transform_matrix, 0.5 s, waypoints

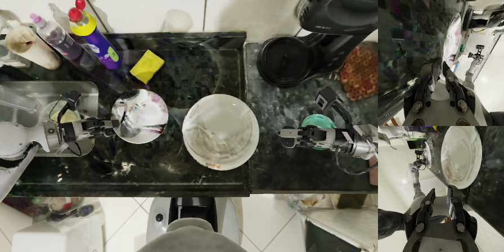R 362 -242 322, 16 90 -41, -8 -40 -91, 29. L 399 247 268, 29 -79 -55, 20 -51 84, 4. Camera 294 0 857, 17 3 -99, 1 -100 -3
right matrix: 0.985 -0.077 0.155 0.362 -0.173 -0.399 0.900 -0.242 -0.007 -0.914 -0.406 0.322; gripper: 0.029
left matrix: 0.937 0.197 0.288 0.399 0.349 -0.511 -0.786 0.247 -0.008 0.837 -0.547 0.268; gripper: 0.004

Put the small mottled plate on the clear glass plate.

right matrix: 0.985 -0.077 0.155 0.362 -0.173 -0.400 0.900 -0.242 -0.007 -0.913 -0.407 0.322
left matrix: 0.973 0.083 0.216 0.412 0.226 -0.544 -0.808 0.081 0.050 0.835 -0.548 0.278; gripper: 0.000
